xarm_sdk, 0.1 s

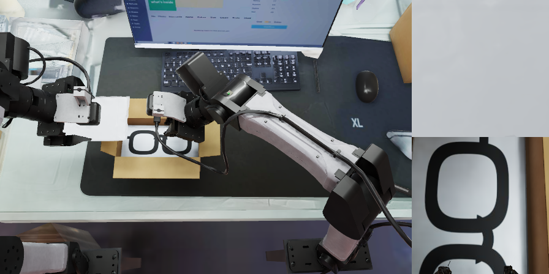R 289 65 167, 2 63 -78, 100 -5 -1, 26. L 295 233 231, 14 -47 -87, -98 8 -20, 88. Camera 8 -2 865, 35 -2 -94, -5 -100 1
right.set_servo_cartesian([289.1, 64.8, 167.4, -179.0, -38.9, 86.5])
right.set_gripper_position(234)
left.set_servo_cartesian([294.8, 233.0, 230.9, -167.0, -26.7, -100.4])
left.set_gripper_position(795)

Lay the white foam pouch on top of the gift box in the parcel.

right.set_servo_cartesian([274.1, 26.9, 197.4, -178.7, -42.3, 87.5])
right.set_gripper_position(0)
left.set_servo_cartesian([294.8, 201.6, 235.4, -167.3, -29.9, -97.4])
left.set_gripper_position(693)
